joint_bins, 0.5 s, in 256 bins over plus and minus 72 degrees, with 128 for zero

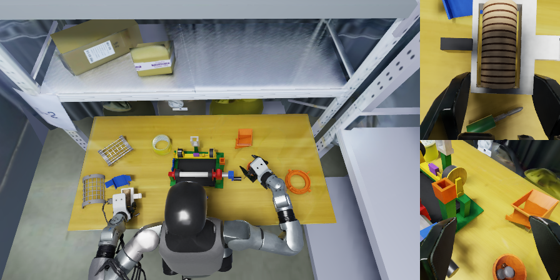R joints 7 -71 -26 -23 54 22 35, 292 -216 200, 74 53 -41, 64 -75 17, 64. L joints 55 50 44 -44 -75 37 10, 141 300 70, 64 9 -77, 13 -99 0, 53. Camera -82 -38 1116, 46 -2 -89, 0 -100 2

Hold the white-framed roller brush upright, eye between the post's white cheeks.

109 127 152 114 110 119 117 203 127 103 113 126 160 99 98 35
